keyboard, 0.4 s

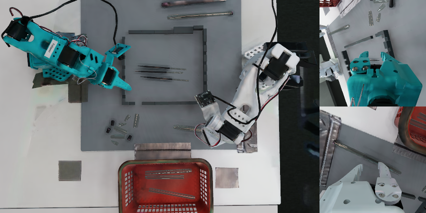R 99 802 -54, -6 99 -8, -93 -9 -37, 23. L -97 804 56, 56 77 -30, -73 63 27, 23. Camera 865, -2 100 1, 100 2 0

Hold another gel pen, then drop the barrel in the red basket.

R> d1 f13 w1 i2 e1 l1
